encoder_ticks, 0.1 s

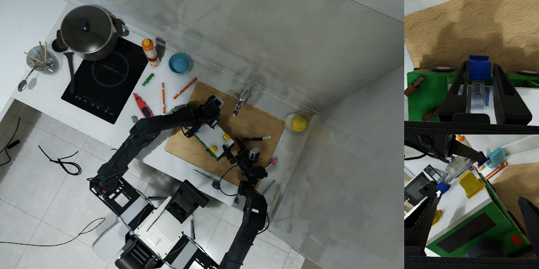R joints 26 127 -75 -74 51 27, 458 14 121, 26 96 10, 76 -14 -64, 93. L joints -28 109 -111 32 24 -9, 510 168 140, 54 -4 -84, -8 -100 -1, 24. Camera 237 8 1458, 12 10 -99, 65 -76 1
2343,3489,1196,1203,2630,2358,93,1727,3283,779,2411,2317,1944,24

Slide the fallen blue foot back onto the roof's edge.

2343,3489,1196,1203,2630,2358,93,1724,3267,810,2389,2319,1943,0
